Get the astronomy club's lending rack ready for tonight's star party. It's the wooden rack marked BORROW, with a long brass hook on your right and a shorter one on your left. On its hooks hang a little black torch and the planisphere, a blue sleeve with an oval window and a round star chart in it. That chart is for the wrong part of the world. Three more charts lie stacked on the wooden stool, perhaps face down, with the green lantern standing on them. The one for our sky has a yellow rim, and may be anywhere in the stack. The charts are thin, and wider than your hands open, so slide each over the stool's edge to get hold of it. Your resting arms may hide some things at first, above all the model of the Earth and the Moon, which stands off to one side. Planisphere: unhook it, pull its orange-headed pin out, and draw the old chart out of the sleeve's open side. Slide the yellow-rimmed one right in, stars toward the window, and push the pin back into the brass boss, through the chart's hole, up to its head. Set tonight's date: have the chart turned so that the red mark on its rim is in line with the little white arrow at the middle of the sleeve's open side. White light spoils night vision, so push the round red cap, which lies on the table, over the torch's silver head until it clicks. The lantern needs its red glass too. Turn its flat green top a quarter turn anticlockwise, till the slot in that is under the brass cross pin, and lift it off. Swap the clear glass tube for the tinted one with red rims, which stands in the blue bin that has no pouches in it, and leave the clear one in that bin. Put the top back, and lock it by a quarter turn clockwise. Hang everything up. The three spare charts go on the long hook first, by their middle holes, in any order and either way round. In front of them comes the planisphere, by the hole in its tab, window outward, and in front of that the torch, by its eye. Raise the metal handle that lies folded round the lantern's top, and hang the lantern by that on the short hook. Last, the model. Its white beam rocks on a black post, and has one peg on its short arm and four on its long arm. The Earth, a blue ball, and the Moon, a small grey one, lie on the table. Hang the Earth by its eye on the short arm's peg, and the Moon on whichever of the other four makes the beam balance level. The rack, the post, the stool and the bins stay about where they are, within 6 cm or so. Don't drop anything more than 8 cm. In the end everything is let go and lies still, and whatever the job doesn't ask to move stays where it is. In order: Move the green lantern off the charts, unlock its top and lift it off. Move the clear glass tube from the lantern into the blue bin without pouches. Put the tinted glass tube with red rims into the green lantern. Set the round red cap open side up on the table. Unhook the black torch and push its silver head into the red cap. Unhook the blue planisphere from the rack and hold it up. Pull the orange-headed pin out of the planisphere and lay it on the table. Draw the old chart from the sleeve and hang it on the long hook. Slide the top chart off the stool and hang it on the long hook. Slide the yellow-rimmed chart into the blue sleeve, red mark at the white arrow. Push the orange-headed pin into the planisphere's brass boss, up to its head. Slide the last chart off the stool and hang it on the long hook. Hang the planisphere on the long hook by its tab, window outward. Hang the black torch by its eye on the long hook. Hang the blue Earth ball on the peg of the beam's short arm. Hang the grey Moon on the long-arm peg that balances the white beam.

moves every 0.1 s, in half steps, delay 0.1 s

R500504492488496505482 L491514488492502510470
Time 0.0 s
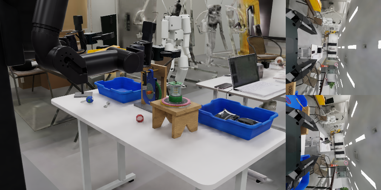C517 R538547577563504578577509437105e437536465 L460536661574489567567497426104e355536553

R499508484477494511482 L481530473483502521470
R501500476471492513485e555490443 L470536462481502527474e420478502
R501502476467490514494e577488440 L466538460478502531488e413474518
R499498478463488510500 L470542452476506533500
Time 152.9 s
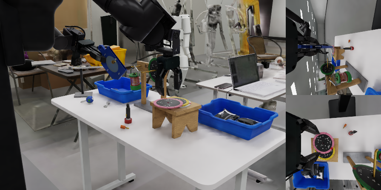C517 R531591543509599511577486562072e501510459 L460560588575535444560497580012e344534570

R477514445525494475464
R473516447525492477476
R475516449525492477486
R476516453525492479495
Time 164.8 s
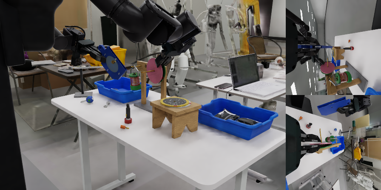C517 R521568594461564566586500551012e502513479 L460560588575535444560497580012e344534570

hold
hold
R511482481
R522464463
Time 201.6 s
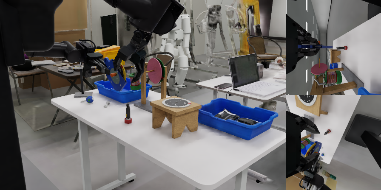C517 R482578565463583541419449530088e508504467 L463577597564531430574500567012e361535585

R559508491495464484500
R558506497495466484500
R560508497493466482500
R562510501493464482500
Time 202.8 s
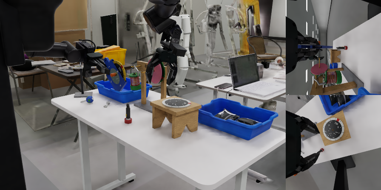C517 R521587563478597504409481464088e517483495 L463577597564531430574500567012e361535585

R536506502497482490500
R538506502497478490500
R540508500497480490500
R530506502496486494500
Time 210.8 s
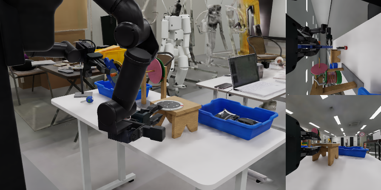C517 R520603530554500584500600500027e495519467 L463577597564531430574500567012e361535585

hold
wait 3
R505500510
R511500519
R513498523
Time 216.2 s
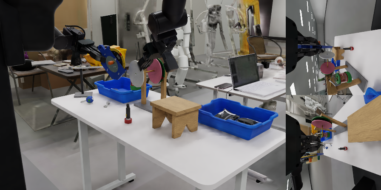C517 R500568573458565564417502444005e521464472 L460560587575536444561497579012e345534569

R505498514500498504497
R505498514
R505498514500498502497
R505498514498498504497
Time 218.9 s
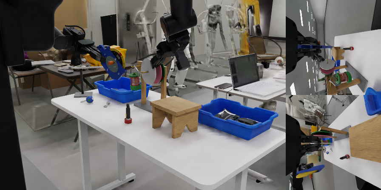C517 R515568587458564564416499446005e521468485 L460560587575536444561497579012e345534569

R515502513
R515500513500504500497
R513500511500504500497
R510500506
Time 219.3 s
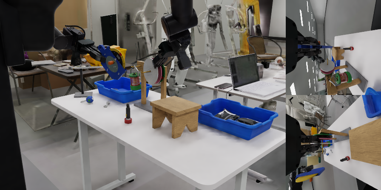C517 R517569589460564565415500448005e521469487 L460560587575536444561497579012e345534569

R510500508
R512502509
R514502509
R508500506
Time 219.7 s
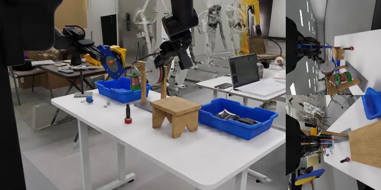C517 R519569590460565565414500448005e521470488 L460560587575536444561497579012e345534569

R504500504
hold
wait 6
R500498500500502500514 L518516501508504508490
R500500500500502500509 L538532504515506517490
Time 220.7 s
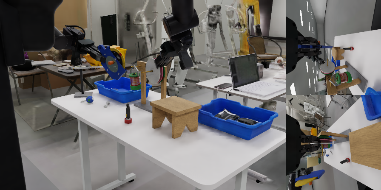C517 R520569591461564566414500449005e521470488 L460561587574537445561497579012e346534570

R511484481500500500506 L554536503521510521490
R524468463 L560540501523512523490
R521472471 L542522500515508515490
R508484468500506500500 L540524498515508515490e537494560
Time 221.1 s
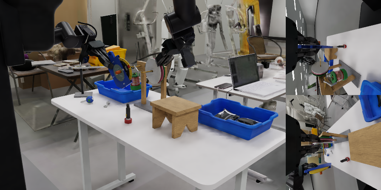C517 R522565588461564566414500449013e521468484 L469569588565555447565496576012e354535579

R496490456500510500500 L546542500521510523490e552488575
R500496464498508500500 L534526500515510515490
R484506463498512500528 L530518496513508513490
R466518454500520500528 L530534498517506521490
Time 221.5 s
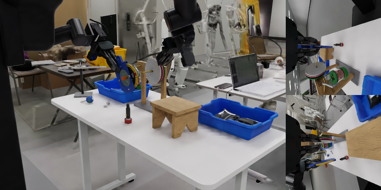C517 R522563582465564568411500454016e521465476 L476575588555568451569496572012e363534589

R463522446500520502521 L532526492515508517490e554484547
R463522446500520502507 L531522488515508515490e548482546
R461522446500522500500 L522530495517508517490
R453526438498524502500 L527530489517508517490
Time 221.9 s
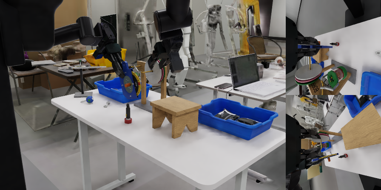C517 R516567572476564573405501468040e520464466 L482582587544579457572498569012e373532595

R468516458498514502500 L518518491511506511490
R470516460498514502500 L518516491509506510490e543480526
R470518456500520500500e481518447 L518522497513506515490e553476529
R459524448498520502500e479522445 L520522499515506515490
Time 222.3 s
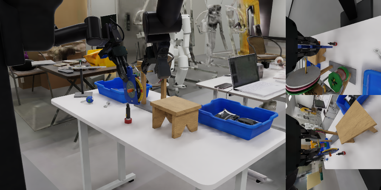C517 R510571564486564575402501481040e518466456 L486586585534586462575499566012e382529598

R466518456500516504500 L520518497511506511490
R479508477500508502500 L510510497506504506490
R485510479500508502500 L512504509e521480523
R483510479500508500500 L515504513504500502490e523478525
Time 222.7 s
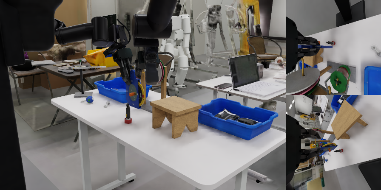C517 R505574557493564576400500490040e515469449 L489589583528590466577500564012e390527600

R479512477498508502500 L515502523506500502490
R483510481498506502500 L513502517
R487508483500506500500 L512502509
R487508483 L511502511502502502490
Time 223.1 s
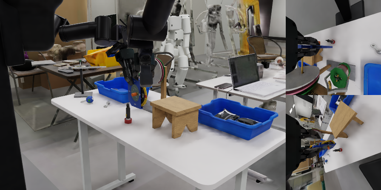C517 R503575554497564577400500495040e514470447 L491590586527591467577500564012e393524603

R485508485500504502500 L511502511e517482515
R489506485498506502500 L512502509e517482517
R491506488 L507502514
R492504492 L501502514
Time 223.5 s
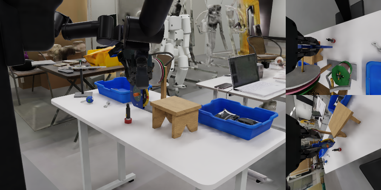C517 R501576552499564577400500498040e513470445 L494590586526591467578501563012e396522604

R496502496 L500500508
R496502498 L500500506
R498502498 L500500506
R498502496 L498500504
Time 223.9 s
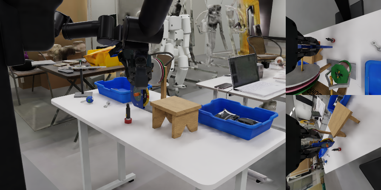C517 R501576551499564577400500499040e513470445 L494590587526591468577500563012e396521604

R498502498 L498500504
hold
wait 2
L508500506502500502490
L515502513
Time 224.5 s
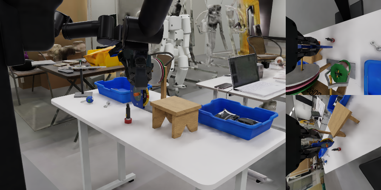C517 R501576551499565576400500499040e513470445 L494591588526591468577500563012e397521605

L523500515
L523500515
L523500515
L523502517
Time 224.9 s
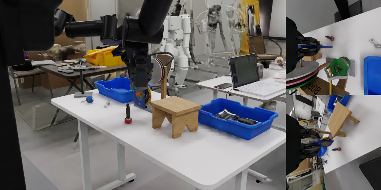C517 R501576551499565576400500499040e513470445 L497591591525592468578501563012e401519605

L527504521
L527504523
L521498517
L519498513
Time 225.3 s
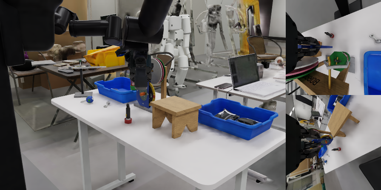C517 R501576551499565576400500499040e513470445 L501592594525592469578501563012e405517604

L517498511
L517498513
L515498511
L514498509
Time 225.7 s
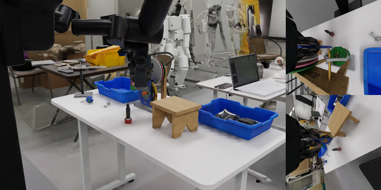C517 R501576551499565576400500499040e513470445 L504592597525592469578501563012e408515604

L512500509
L514502509
L512504507
L506502504
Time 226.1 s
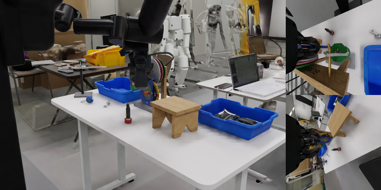C517 R501576551499565576400500499040e513470445 L506592598525592468578501563012e410514603

hold
hold
hold
L502502500500498500514
L502502500500498500508
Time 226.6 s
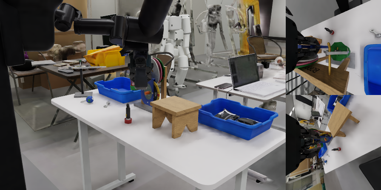C517 R501576551499565576400500499040e513470445 L507592599525592469578500563012e411514603

L500500500500500500506
hold
hold
hold
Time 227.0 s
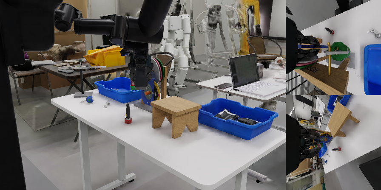C517 R501576551499565576400500499040e513470445 L507592599525592469577500563019e411514603

L492472510
L483444519
L482426531
L482418531
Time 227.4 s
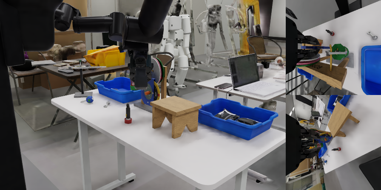C517 R501576551499565576400500499040e513470445 L504585600524592468577501563019e408513606

L485432525
L487448519
L474462501
L464468492
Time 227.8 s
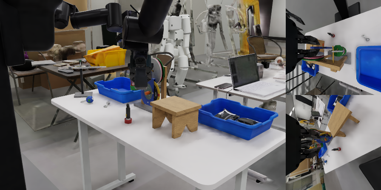C517 R501576551499565576400500499040e513470445 L501573604525592468577501563019e404511612

L463486482510510497500
L467500480518520493500
L475514477522526491525e465494522
L481522481525528489525e471490523
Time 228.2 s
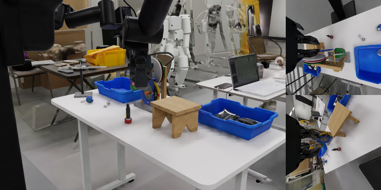C517 R501576551499565576400500499040e513470445 L495570601527593474582492556022e397512615

L483520485526530491519
L483518485524530491507
L485520483525530489500
L483522485527528489500
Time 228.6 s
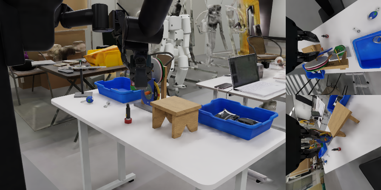C517 R501576551499565576400500499040e513470445 L492573598530594486591476535043e391511619

L481524481524528491500
L481524479524528491500
L481522483524528491500
L481522481524530491500
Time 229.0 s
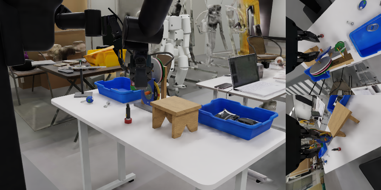C517 R501576551499565576400500499040e513470445 L490577595536593497593464511043e387510620

L483520485524528491500
L483520483524528491500
L483522483524528491500
L483522483524530491500
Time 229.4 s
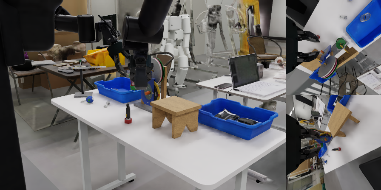C517 R501576551499565576400500499040e513470445 L488580592544590506589457486043e383510622

L483522483524530491500
L483522485524528491500
L481522483524528491500
L481522483524528491500
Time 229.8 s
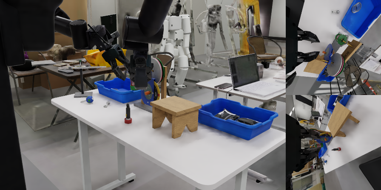C517 R501576551499565576400500499040e513470445 L486583589552584512580456460043e381509623

L483524483524528491500
L483526485524528491500
L481532487526528491500
L481536487526528491500e486512491
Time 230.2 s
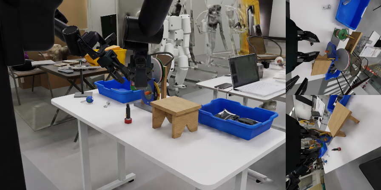C517 R501576551499565576400500499040e513470445 L484587586562577515566459437043e379510623

L481542483524526493500e489516489
L479548483524526495500
L483552479526528495500
L485556477526528493500
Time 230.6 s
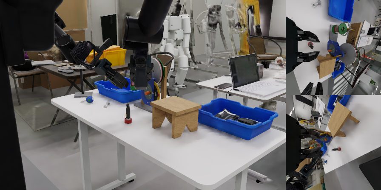C517 R501576551499565576400500499040e513470445 L482593583570569516549469418043e377512621

L483564475526528495500
L481570477526526497500
L489544485514516499500
L489540487512512499500
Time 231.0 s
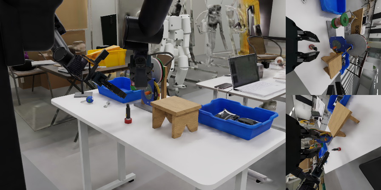C517 R501576551499565576400500499040e513470445 L480604579576563514532483407043e379516617

L495538488514514497500e499522478
L489544481514516499500
L493532490510510499500
L494524492508508498500
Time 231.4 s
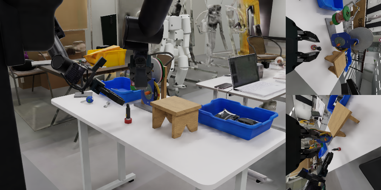C517 R501576551499565576400500499040e513470445 L479611577579560513522491403043e380519614

L492524492508508498500
L494522492506508498500
L494518492506508500500
L494516492506506500500
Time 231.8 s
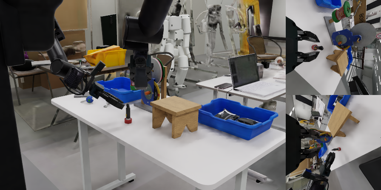C517 R501576551499565576400500499040e513470445 L478614576580558512517496402043e381521611

L496516492506506498500
L496518492504506498500
L494512494
L496506496
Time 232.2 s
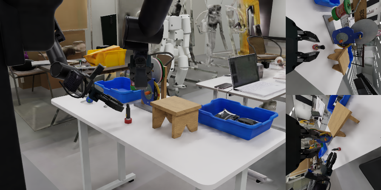C517 R501576551499565576400500499040e513470445 L478617575581557511514500401043e381522610

L498502498
L498502498
L496502496
L496502496
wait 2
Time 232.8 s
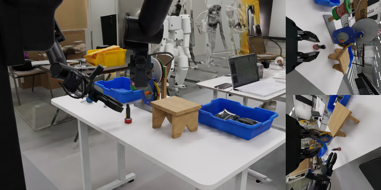C517 R501576551499565576400500499040e513470445 L478617574581557511513500401043e381522609

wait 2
L514510503
L526518503
L530516507
L524512507502500500500
